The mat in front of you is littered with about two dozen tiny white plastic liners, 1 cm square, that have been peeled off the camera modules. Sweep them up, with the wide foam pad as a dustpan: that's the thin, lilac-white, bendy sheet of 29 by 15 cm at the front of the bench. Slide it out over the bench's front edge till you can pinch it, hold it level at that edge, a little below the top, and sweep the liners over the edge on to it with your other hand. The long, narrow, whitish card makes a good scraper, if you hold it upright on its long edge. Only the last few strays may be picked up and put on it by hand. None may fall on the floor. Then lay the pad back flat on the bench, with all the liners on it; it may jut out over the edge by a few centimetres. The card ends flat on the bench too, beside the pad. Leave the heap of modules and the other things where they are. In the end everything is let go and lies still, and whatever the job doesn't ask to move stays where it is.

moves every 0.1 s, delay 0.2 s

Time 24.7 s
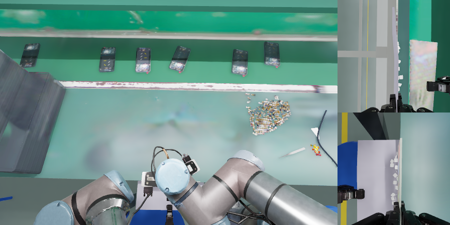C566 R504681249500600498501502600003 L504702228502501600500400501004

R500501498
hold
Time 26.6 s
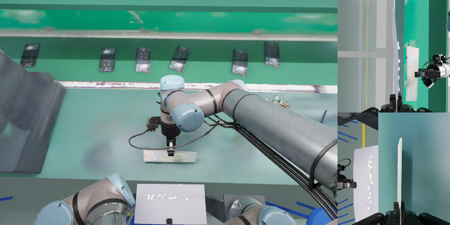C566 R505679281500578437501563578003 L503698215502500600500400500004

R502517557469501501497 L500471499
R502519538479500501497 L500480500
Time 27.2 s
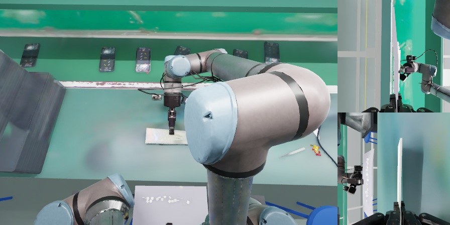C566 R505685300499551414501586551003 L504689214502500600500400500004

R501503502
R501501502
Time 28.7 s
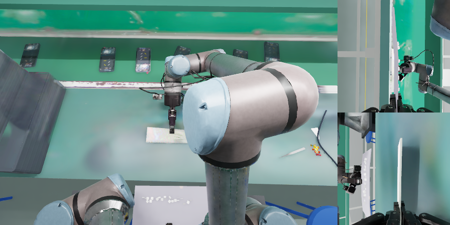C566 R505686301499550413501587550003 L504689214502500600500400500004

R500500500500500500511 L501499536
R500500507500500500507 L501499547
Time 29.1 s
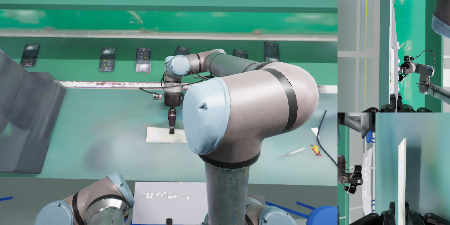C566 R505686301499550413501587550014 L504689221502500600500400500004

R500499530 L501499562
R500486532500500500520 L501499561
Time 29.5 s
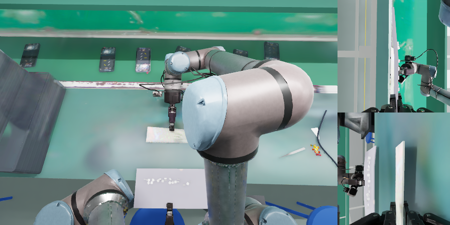C566 R505686306499550413501587550014 L504689235502500600500400500004

R501467520500500500521 L501506540
R501476513500500500514 L500509527
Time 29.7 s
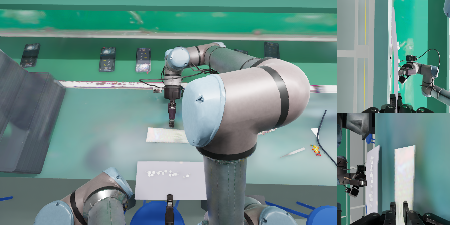C566 R505682310499550413501587550021 L504689242502500600500400500004

R501484508 L500512516
R500490505 L500510509
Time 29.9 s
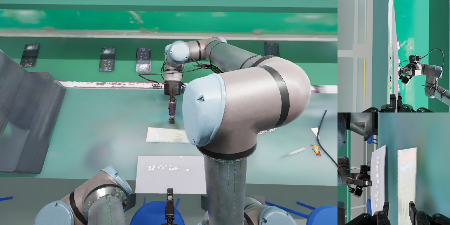C566 R505679312499550413501587550035 L504690246502501600500400501004

R500495503 L500507504
R500497502 L500504502
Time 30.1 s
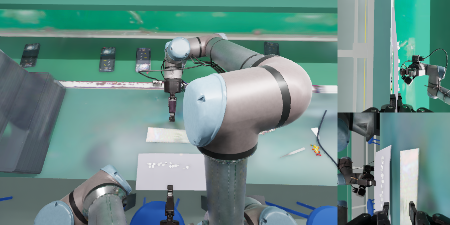C566 R506677313499550413501587550035 L504691248502501600500400501004

R500498502 L500502501
hold
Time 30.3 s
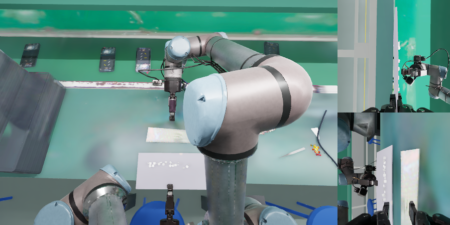C566 R505676313499550413501587550035 L504692248502501600500400501004

hold
hold
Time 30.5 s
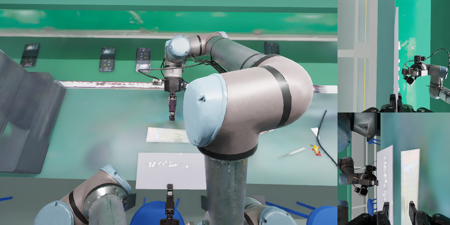C566 R505676313499550413501587550035 L504692248502501600500400501004

hold
L500499500501500500521
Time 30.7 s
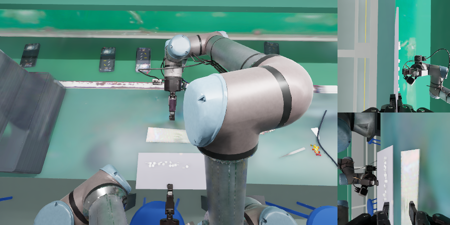C566 R505676313499550414501587550035 L504692248502501600500400501004

L500499500501500500521
L500499500501500500521
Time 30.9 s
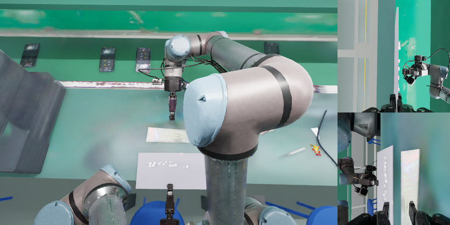C566 R505676313499550414501587550035 L504692248502501600500400501004

L500500500500500500521
L500500491500500500530
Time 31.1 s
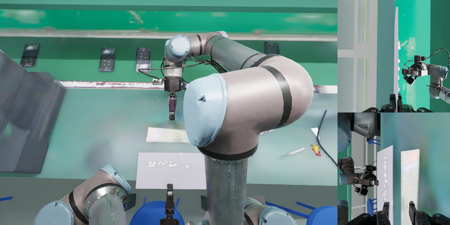C566 R505676313499550414501586550035 L504692248502500600500400500015

L500500482500500500521
L500500467500500500521
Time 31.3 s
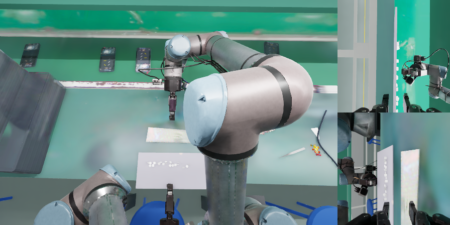C566 R505676313499550414501586550035 L504692248502500600500400500024

L499500455500500500521
L499500456500500500508
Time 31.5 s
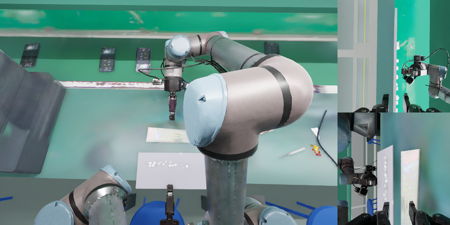C566 R506676313499550414501586550035 L504692246502500600500400500037

L499500459
L499500471
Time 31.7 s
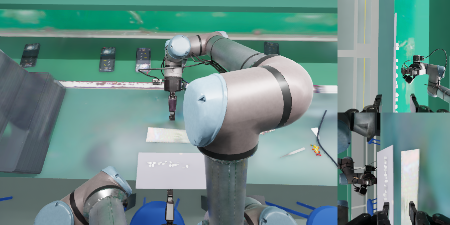C566 R506676313499550414501586550035 L504692240502500600500400500046

L499500482
L499500490
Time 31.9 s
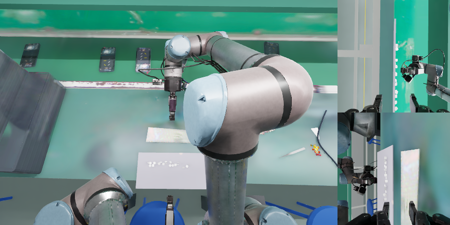C566 R506676313499550414501587550035 L504692236502500600500400500046

L499501495
L500501497
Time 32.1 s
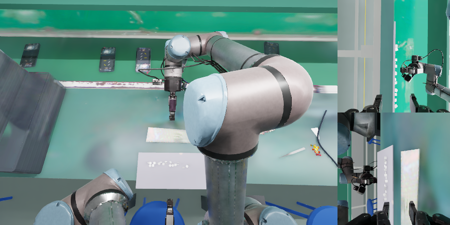C566 R506676313499550414501587550035 L504692234502500600500400500046

hold
hold
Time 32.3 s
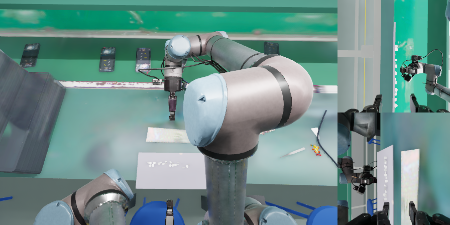C566 R506676313499550414501587550035 L504692233502500600500400500046

hold
hold
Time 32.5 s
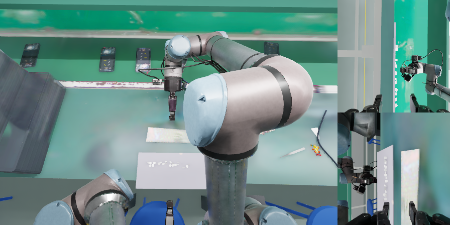C566 R506676313499550414501587550035 L504692233502500600500400500046

hold
hold
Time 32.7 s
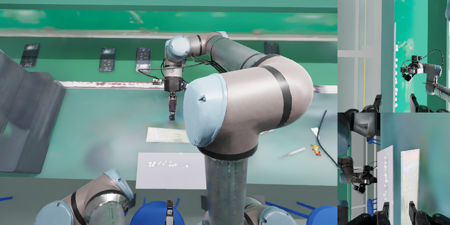C566 R506676313499550414501587550035 L504692233502500600500400500046

hold
hold
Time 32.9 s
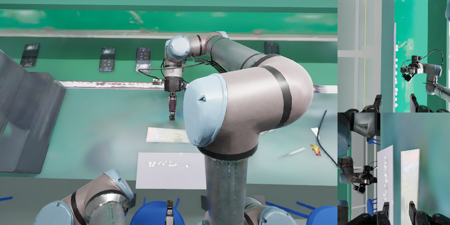C566 R506676313499550414501587550035 L504692233502500600500400500046

hold
hold
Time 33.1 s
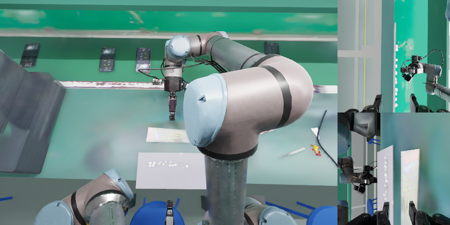C566 R506676313499550413501587550035 L504692233502500600500400500046

hold
hold
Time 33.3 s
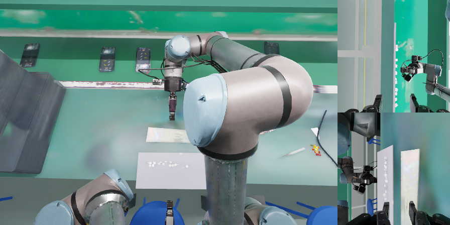C566 R506676313499550413501587550035 L504692233502500600500400500046

hold
hold
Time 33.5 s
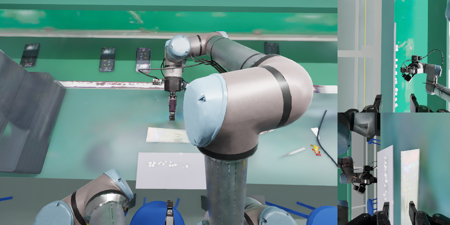C566 R506676313499550413501587550035 L504692233502500600500400500046

hold
hold
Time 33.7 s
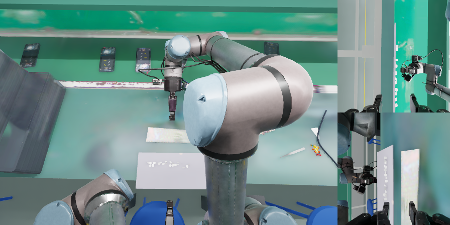C566 R506676313499550413501587550035 L504692233502500600500400500046

done
